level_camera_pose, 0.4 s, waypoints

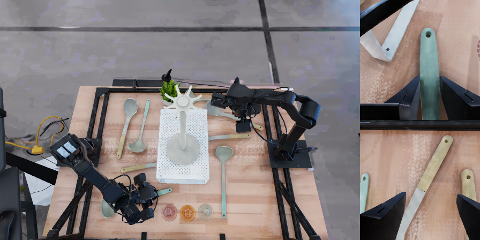R 289 916 440, 43 89 14, 3 14 -99, 51. L -124 1022 102, 67 72 20, 28 1 -96, 19. Camera 1034, -1 91 42, 100 1 0
R572729360543589514503514401051 L469756275567572520528501404019

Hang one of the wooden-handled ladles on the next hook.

R580738361553584487460512409050 L469755275567572520528501404003
